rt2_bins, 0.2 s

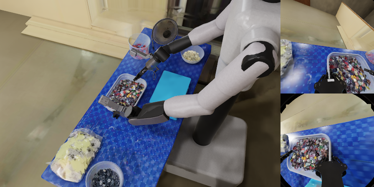R 494 -86 69, 53 23 -82, -11 -94 -34, 8. L 526 169 70, 60 -34 -72, -11 -93 34, 6. Camera 165 760 1172, 19 -55 -81, -94 -33 0

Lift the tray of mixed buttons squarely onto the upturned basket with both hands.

0 128 128 128 128 128 128 255 128 128 128 128 128 128 255
